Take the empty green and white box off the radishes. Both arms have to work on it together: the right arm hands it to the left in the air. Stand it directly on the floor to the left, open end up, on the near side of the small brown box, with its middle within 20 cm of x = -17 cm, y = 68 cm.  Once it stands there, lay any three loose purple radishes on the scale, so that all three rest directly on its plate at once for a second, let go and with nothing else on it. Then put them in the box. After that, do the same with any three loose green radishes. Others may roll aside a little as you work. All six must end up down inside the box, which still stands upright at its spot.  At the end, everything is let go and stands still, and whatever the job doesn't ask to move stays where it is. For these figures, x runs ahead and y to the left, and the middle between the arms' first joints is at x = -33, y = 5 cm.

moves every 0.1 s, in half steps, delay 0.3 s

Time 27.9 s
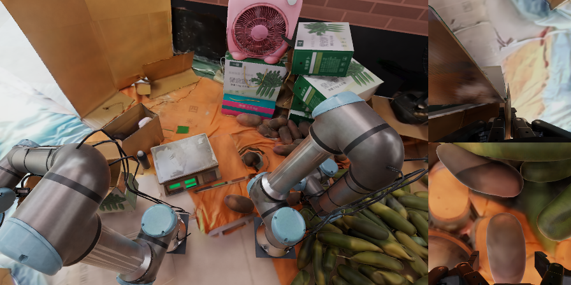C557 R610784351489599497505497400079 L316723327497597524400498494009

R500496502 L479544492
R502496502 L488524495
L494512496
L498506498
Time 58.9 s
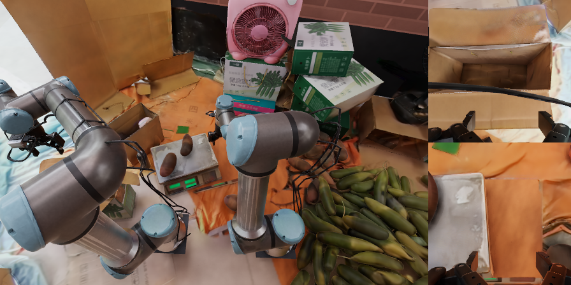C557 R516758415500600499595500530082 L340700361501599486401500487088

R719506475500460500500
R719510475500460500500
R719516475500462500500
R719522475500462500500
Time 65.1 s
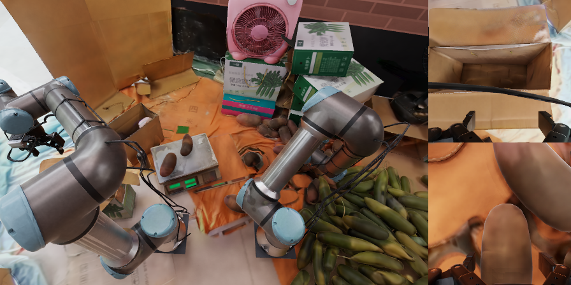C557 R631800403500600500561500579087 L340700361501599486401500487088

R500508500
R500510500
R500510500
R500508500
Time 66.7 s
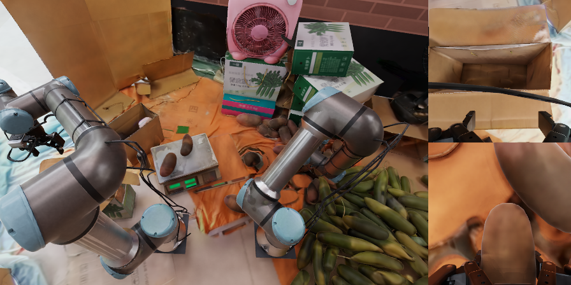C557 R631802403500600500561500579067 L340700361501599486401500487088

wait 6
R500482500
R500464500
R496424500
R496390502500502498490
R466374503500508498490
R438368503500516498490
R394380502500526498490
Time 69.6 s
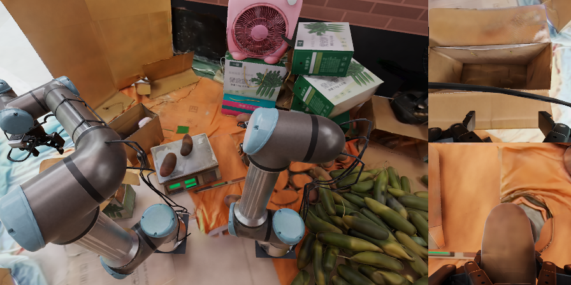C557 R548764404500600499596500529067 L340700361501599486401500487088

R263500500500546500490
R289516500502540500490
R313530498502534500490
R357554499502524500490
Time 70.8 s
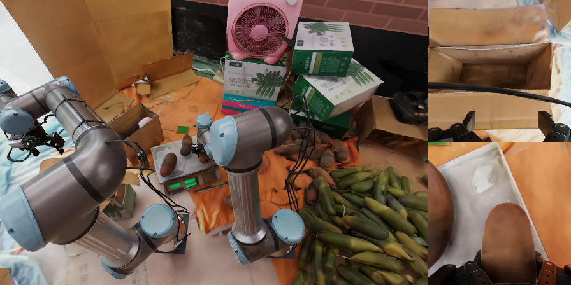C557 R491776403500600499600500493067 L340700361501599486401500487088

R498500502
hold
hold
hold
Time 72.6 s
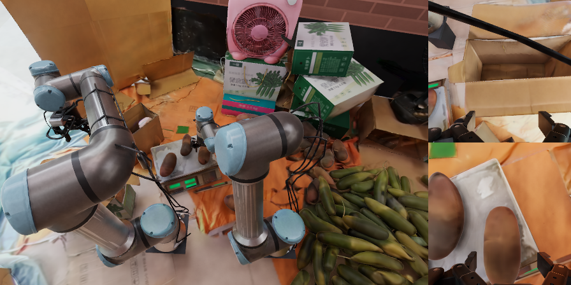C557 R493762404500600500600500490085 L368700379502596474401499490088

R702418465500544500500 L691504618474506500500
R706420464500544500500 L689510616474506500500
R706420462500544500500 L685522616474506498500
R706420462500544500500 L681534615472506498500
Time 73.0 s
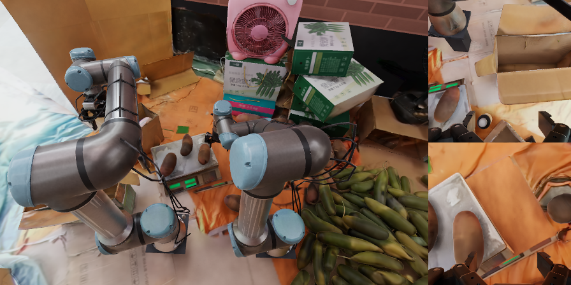C557 R513750401500600500597500476085 L391700393501593464400498492088

R706420462498544500500 L675550615472506498500
R706420460498544500500 L671562613470506498500
R701422455498546500500 L667580612468506498500
R699422447500546500500 L661594612468508498500
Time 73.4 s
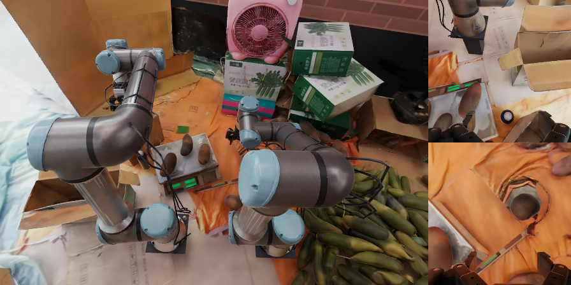C557 R537740397500600500591500459085 L413702407501589454400498495088

R691424433500548500500 L657608610466508499500
R687426422500550500500 L653618611466508499500
R679430406500552500500 L649626609466508501500
R673432395498552500500 L647630607466508501500
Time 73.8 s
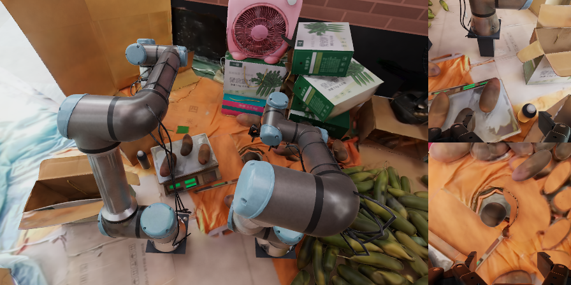C557 R562730393500600500582500442085 L433710421500582443400499498088

R665434379498554500500 L632634596468508500500
R658436368498556500500 L619638585472506500500
R654438356500558500500 L593644567478506500500
R649440348500558500500 L572650551482504499500
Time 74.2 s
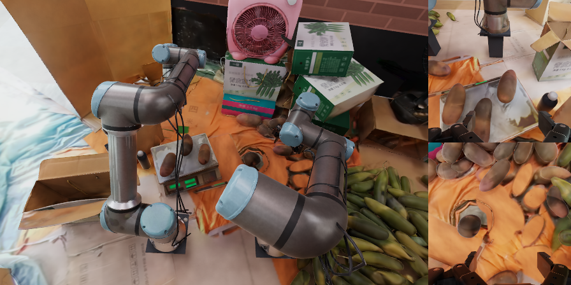C557 R584721383500600500568500426085 L450725434498573432400499502088

R646440342500560500500 L547654533488502499500
R644440341500560500500 L530658520492502499500
R639442345500558500500 L517638511
R633444349500554500500 L508616505
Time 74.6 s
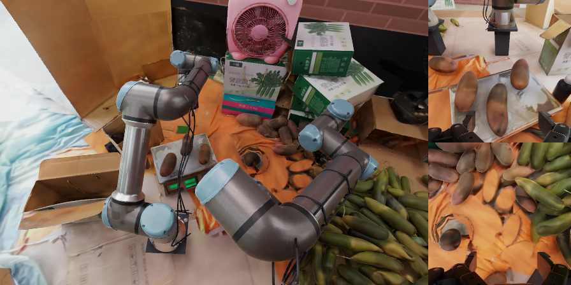C557 R603713367500600500549500413085 L462741443496566425400499504088

R607454376500544500500 L504580502
R585464401500536500500 L502550498
R553476434500524500500 L502528498
R531486460500514500500 L502516498
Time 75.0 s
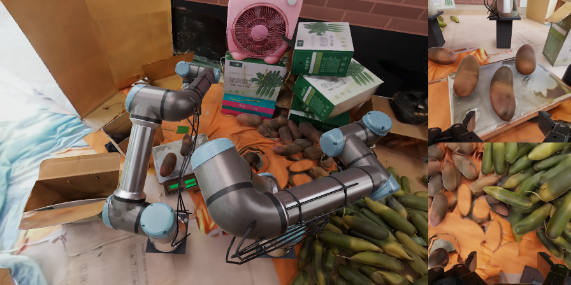C557 R620706349500600500526500404085 L465758445496564423400500505088

R516492479500508502500 L500508498
R507496489 L500506500
R504498496
hold
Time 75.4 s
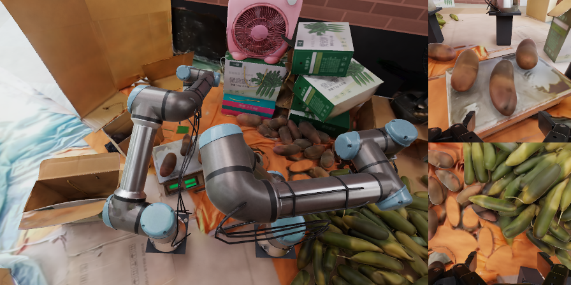C557 R628703339500600500515500401085 L465762445496564423400500505088

hold
hold
hold
hold
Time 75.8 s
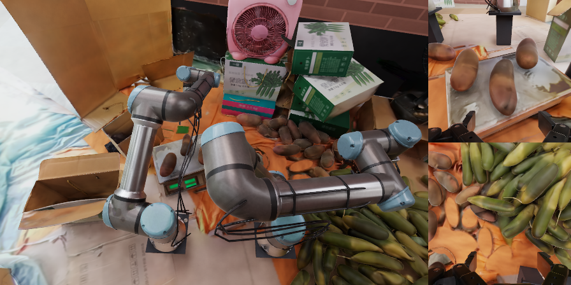C557 R629702338500600500514500401085 L465763445496564423400500505088

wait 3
L499508492492500501500
L501518484482498501500
L500540470464498503500
L501558456446498504500
L498566444444500502500
L497568434444500502500
L497554428458500501500
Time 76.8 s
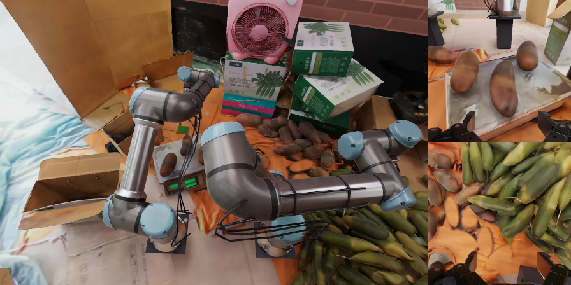C557 R629702338500600500514500401085 L465765443496558419400500505088

L496540426472500502500
L497524430484500501500
L497514434492500501500
L498506452
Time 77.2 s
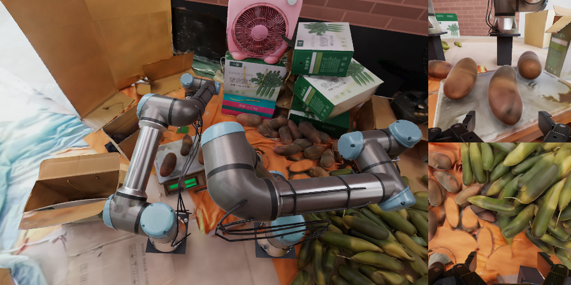C557 R629702339500600500514500401085 L465772436496539408400500504088

L500500470
L501498482500500500460
L501498492500500500460
L502498496500500500460
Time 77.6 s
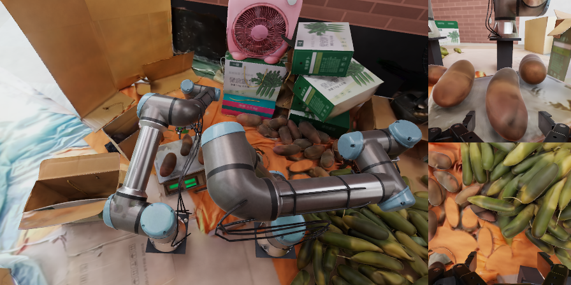C557 R629702338500600500514500401085 L465775428496534406400500504088

hold
L500498500500500500460
L500498500500500500460
L500498502500500500460
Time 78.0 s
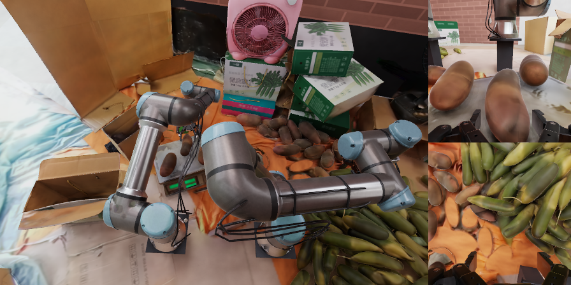C557 R629702338500600500514500401085 L465775427496534406400500504067

L500498502500500500460
hold
hold
hold
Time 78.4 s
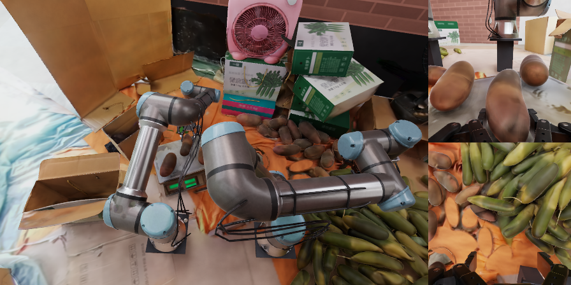C557 R629702338500600500514500401085 L465775427496534406400500504059

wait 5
R503504484500502500500 L500482498
R506506467500506500500 L500462498
R512512443500510500500 L500420498
R516514423500514498500 L500380498
R519518406500516498500 L494352494504500500490
R520520398500518500500 L489332489510498499490
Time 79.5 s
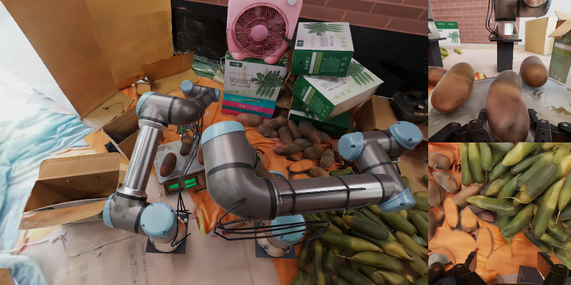C557 R630703337500600500513500401085 L465773427496534406400500504059

R522520394500520500500 L470322472526496500490
R522520392500520500500 L450316456540494499490
R522520390500520500500 L429320437552492500490
R522520390500520500500 L414326422560490499490
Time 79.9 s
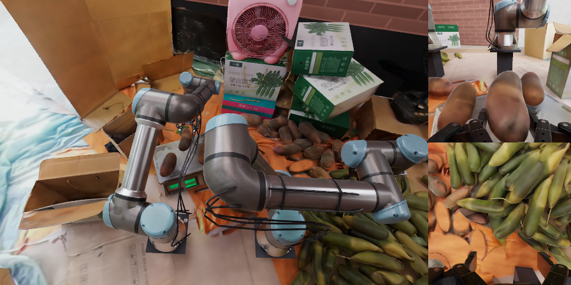C557 R632705327500600500506500400085 L464757426496536407400500504059

R524520390500520500500 L395346406564488501490
R524520390500520498500 L380364395564488501490
R521518402500518498500 L363390382562490501490
R518518414500516500500 L350410373558490500490
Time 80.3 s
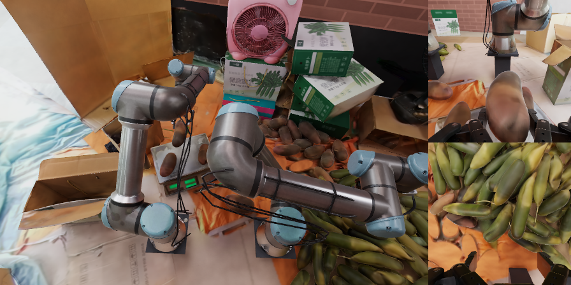C557 R634707314500600500498500400085 L457736420499553415400500501059

R512512441500512500500 L341426366556490500490
R507508463500508500500 L335436362554490500490
R504504480 L333442360552492500490
R501502490 L331444358552492500490
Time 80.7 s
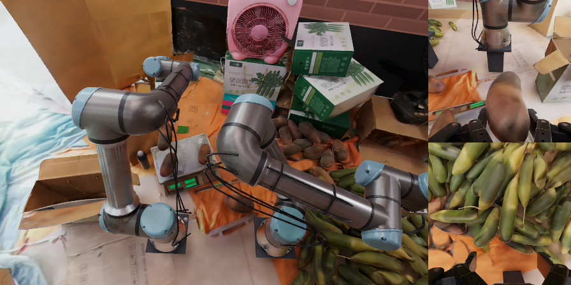C557 R637709302500600500490500400085 L441721407502573432400500497059

R502502496 L331446358552492500490
L331446358552492500490
L331446358552490500490
L331444358552490502490
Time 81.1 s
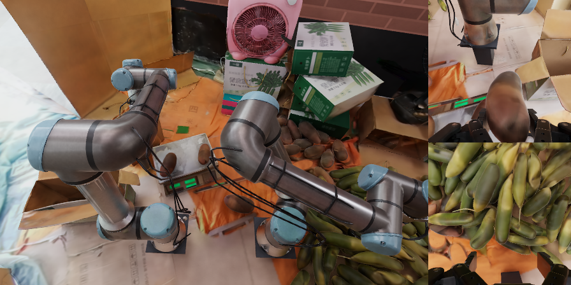C557 R638710298500600500487500401085 L421713391505586449400501493059

L331444358552490502490
L331446358552492502490
L327454365548492502490
L324462371544494501490
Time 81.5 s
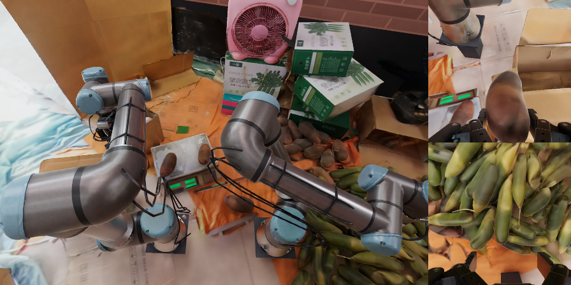C557 R638710298500600500487500401085 L401707374507595470401504490059

L317478384536494501490
L311490392528496502490
L302508407520496502490
L295522417514498501490
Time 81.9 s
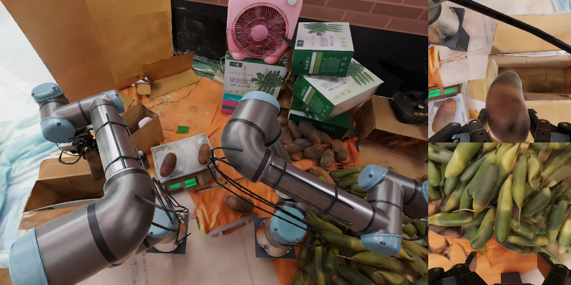C557 R638710298500600500487500401085 L380701358507599490401506487059

L298534427508498501490
L300540435
L336536448
L367532460
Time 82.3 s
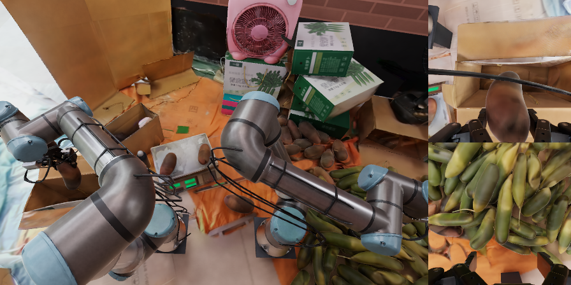C557 R638710298500600500487500401085 L357701347507600499401507486059

L412522473
L446514482
L471508490
L486504495
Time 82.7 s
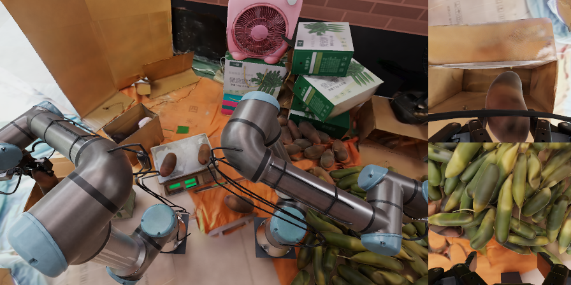C557 R638710298500600500487500401085 L336706341507600501401507486059

L492502499
L496500498
hold
hold
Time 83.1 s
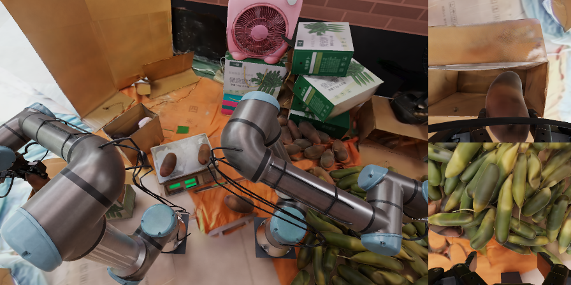C557 R638710298500600500487500401085 L332707339507600501401507486059

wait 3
L504518504
L509536507
L513578507
L515614509
L513650507
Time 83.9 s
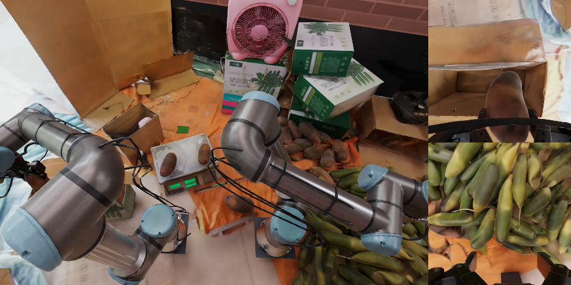C557 R638710298500600500487500401085 L331707339507600501401507486059

L508674505
L506690504
L506698502
L506700500
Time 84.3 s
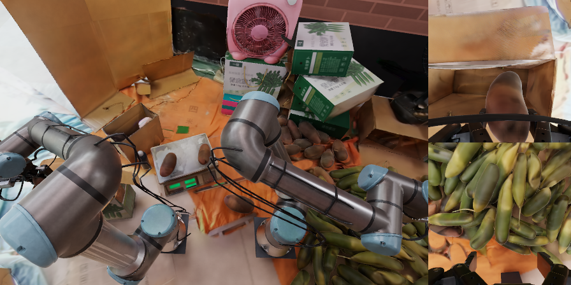C557 R638710298500600500487500401085 L332719340506600501401506486059

L506698500
L506668500
L504636500
L504592500
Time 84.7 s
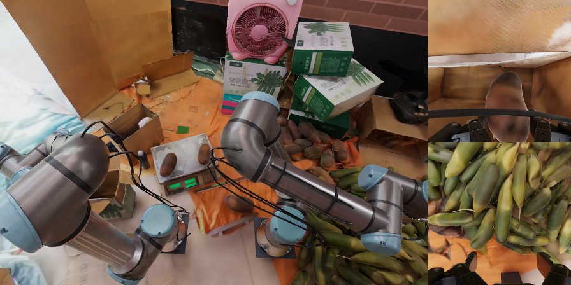C557 R638710298500600500487500401085 L332742340506600501401506486059

L504556500
L504532500
L504516500
L504508500
